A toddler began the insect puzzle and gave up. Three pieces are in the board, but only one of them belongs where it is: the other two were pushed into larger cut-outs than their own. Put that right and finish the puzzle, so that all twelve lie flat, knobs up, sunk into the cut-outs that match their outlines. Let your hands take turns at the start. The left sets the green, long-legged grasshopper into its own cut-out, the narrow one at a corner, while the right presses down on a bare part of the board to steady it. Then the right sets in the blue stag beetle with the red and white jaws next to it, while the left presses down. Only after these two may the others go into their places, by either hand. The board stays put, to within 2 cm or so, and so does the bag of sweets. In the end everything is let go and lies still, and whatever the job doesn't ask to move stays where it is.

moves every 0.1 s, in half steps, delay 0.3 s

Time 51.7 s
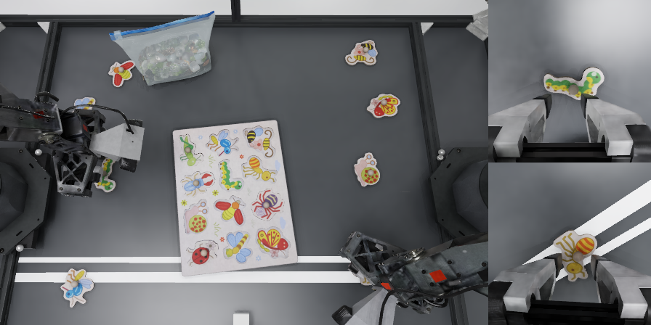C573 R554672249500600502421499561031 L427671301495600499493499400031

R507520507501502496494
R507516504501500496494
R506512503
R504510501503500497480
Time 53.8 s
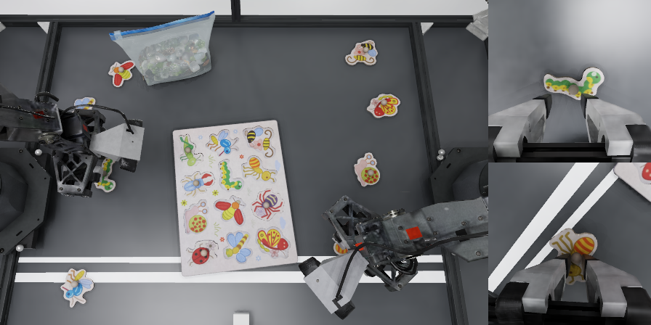C573 R542664262500600501441500580011 L427671301495600499493499400031

R369482598499576504490
R376492594499582504490
R382498591500588503490
R409508570500586503490
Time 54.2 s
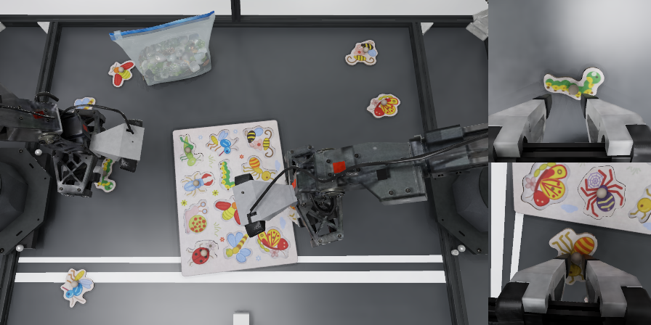C573 R521660280501600499482501598011 L427671301495600499493499400031

R435516553500582503490
R464532535500550503490
R483542525500520503490
R489536514501504504490
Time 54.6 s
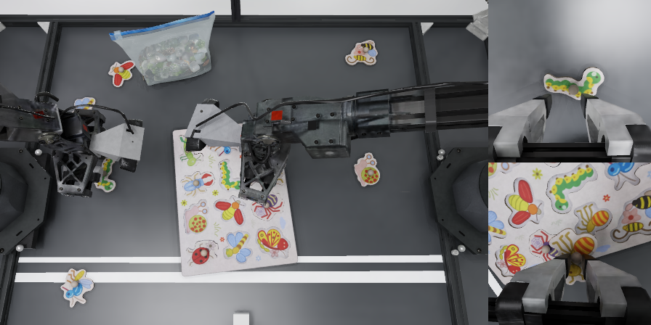C573 R504661296501600499536501593011 L427671301495600499493499400031

R494528508
R499516504
R499508501
hold
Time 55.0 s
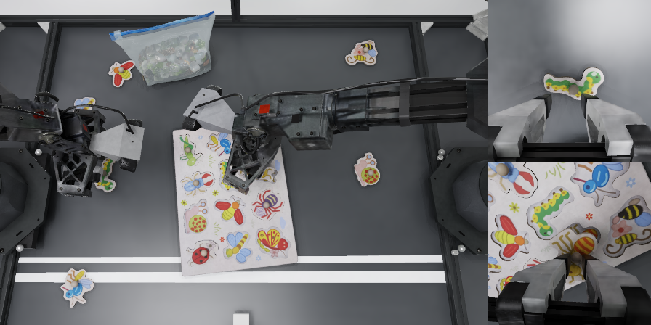C573 R502667300499600499550501587011 L427671301495600499493499400031

R497502500
R497502500
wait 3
R503510500 L501508496
R508522503 L500514492
R510528501 L497522486499500501495
R511530503 L496524487499500501495
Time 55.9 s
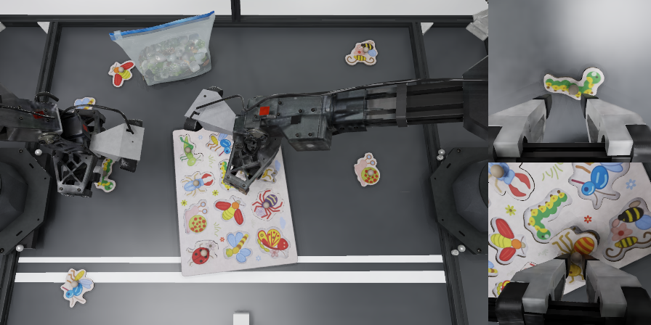C573 R501669301499600499550501587011 L427671301496600499493499400031

R510526501500498497490 L492522489499500501491
R508524500499498496490 L492518491499500501493
R508518500 L493512493500500503493
R510514499499500496490 L492508494
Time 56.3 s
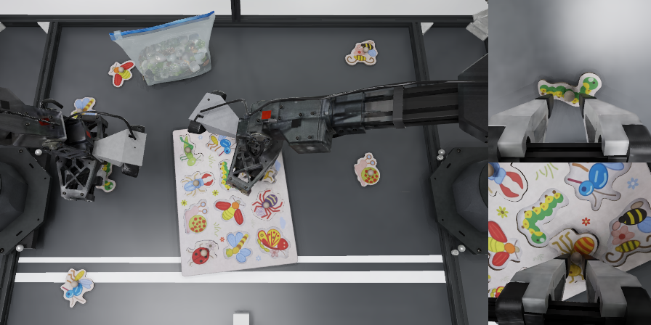C573 R502673301499600499550502586011 L427674299496600499492499400026

R510514499 L493504496499500501481
R508512500 L496504496499500501482
R508512500 L494504497499498501490
R508514500 L494504497499500501490
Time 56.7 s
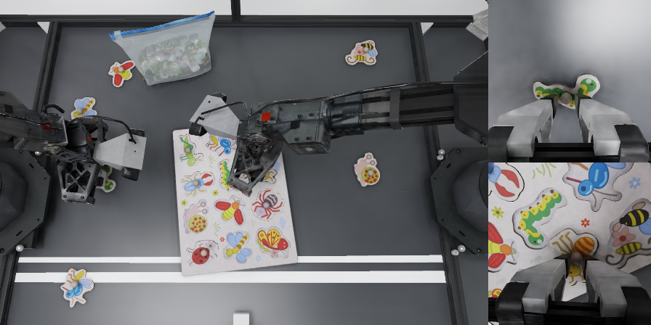C573 R503674301499600499550501587011 L426676298495600499492499400015

R508512500 L494504497499500501490
R508512500 L493504496
R508512500 L494504497
R507512499 L494504497
R506510500 L493504496
R507510499 L494504497
R506512500 L494504497
R506512500 L497502497
R507512499 L494504497
R508512500 L494504497
R506512500 L494504497
R507512499 L494504497
R507512499 L494504497
R507512499 L494504497
R496492501501500501490 L494504497
R484470504501500507490 L494504497
R489470503500500506490 L494504497
R489468503501500507490 L494504497
R499482501500500503490 L494504497
R504496501500500500490 L494504497
R503498500 L494504497
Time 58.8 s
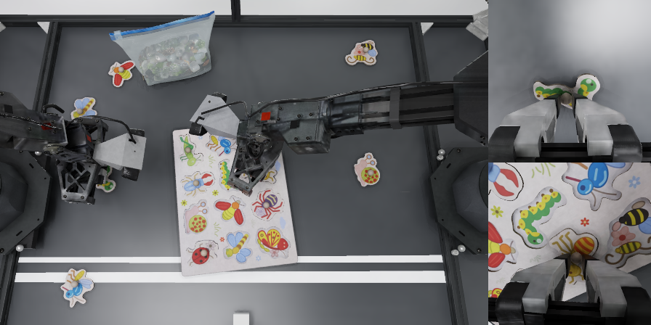C573 R503674301500600499550501587011 L426676298495600499492499400011

R503500500 L494504497
R504504499 L494504497
R506510500500500497490 L494504497
R507512499 L494504497
R508514500 L494504497
R507510499 L493504496
R509510497 L494504497
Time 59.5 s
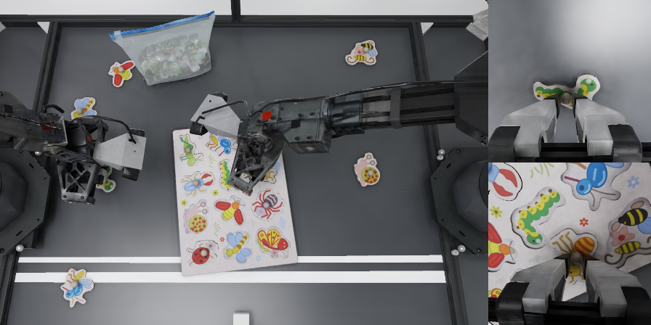C573 R503674301499600499550501587011 L426676298495600499492499400011

R507510499 L494504497
R507510499 L494504497
R507510499 L494504497
R507510499 L494504497
R507510499 L494504497
R507510499 L494504497
R507510499 L494504497
R507510499 L494504497
R507510499 L494504497
R507510499 L494504497
R509510497 L494504497
R507510499 L493504496
R507510499 L494504497
R496490499500498503490 L494504497
R486470500501498507490 L494504497
R487468499501498507490 L494504497
R489468494501498507490 L493504496
R497482497500498503490 L494504497
R504496499500498500490 L494504497
R506500500 L494504497
R504500499 L494504497
R503504500500500500490 L494504497
R504508499500500497490 L494504497
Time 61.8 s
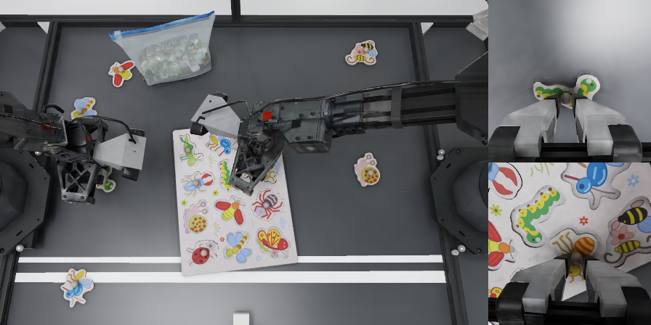C573 R504674301500600499549501587011 L426676298495600499492499400011

R504508499 L494504497
R504508499 L494504497
R507508499 L494504497
R504506499 L494504497
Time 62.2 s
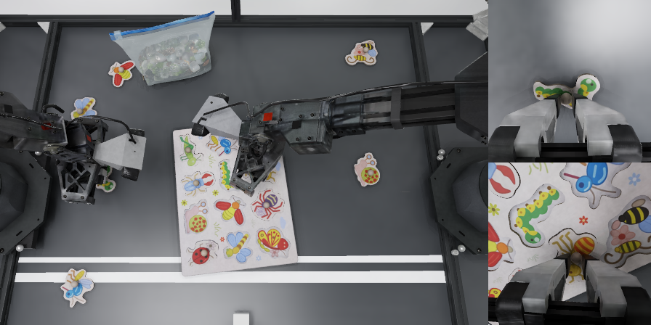C573 R504675301500600499549501587011 L426676298495600499492499400011

R506506497 L494504497
R507508499 L493504496
R506506497 L493504496
R506506497 L494504497
R504506499 L494504497
R504506499 L494504497
R506506497 L493504496
R506506497 L494504497
R504506499 L493504496
R504506499 L494504497
R504504499 L494504497
R506506497 L493504496
R499494499500500500514 L494504497
R487478501501500504508 L494504497
R489478503501500504513 L494504497
R490478501501500504506 L493504496
R486472500500500506510 L493504496
R487466501500500506507 L493504496
R489452506501498507500 L494504497
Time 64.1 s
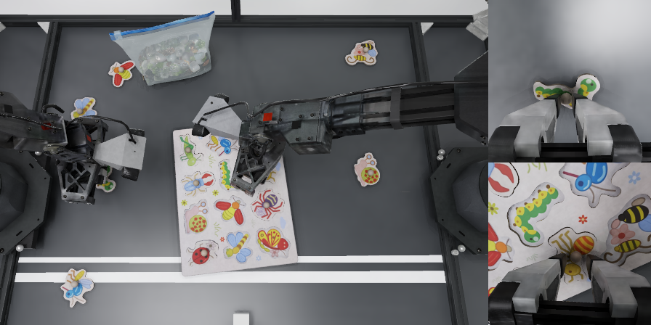C573 R504675301500600499549501587023 L426676298495600499492499400011

R493438513501498507500 L494504497
R521432544501482507500 L507488501500498497490
R549436575500466506500 L518470504501498493490
R580450604500458503500 L520458503
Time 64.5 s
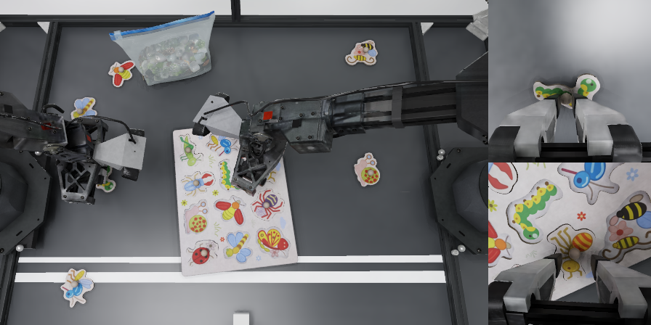C573 R505673301502600498549501587031 L426676298496600499492499400011

R596464616499456501500 L521454504
R598468619500456503500 L549448505501494499490
R597470621499456504500 L576444503500488500490
R596474619500454506500 L609450505500484500490
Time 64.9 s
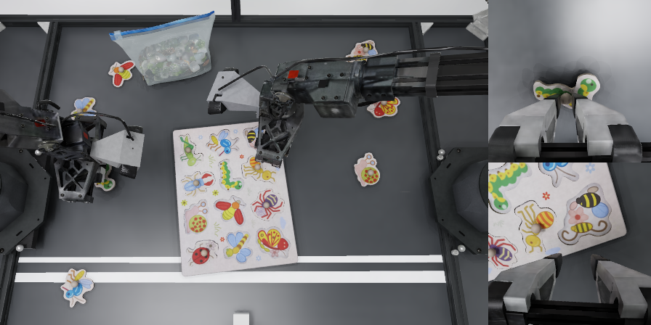C573 R515666314501600498528502596031 L427672298497600499493499400011

R597476621500454506500 L629458505499482501490
R597482618500450506500 L644464506500480500490
R594486618500448506500 L653466507500480497490
R590494611500442506500 L654470505500478497490
